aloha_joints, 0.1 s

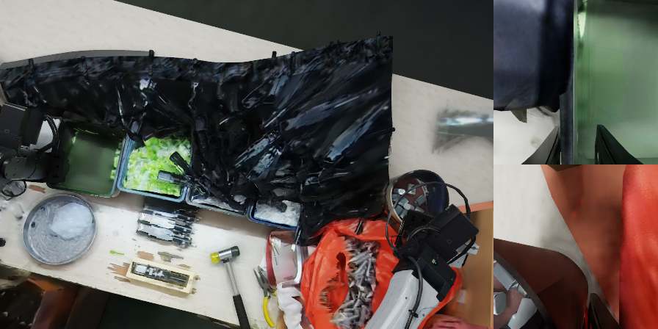R joints -33 148 138 -46 6 61, 518 -590 90, 41 -39 -82, -89 1 -45, 22. L joints -2 130 102 -48 4 -10, 490 198 37, 23 -8 -97, 12 -99 11, 24. Camera 348 -131 890, 27 -8 -96, 19 -97 13
[-0.038, 2.273, 1.778, -0.842, 0.073, -0.180, 0.24, -0.584, 2.585, 2.407, -0.803, 0.097, 1.063, 0.23]

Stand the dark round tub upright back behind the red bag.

[-0.038, 2.266, 1.782, -0.852, 0.073, -0.180, 0.33, -0.574, 2.569, 2.351, -0.733, 0.102, 1.071, 0.36]
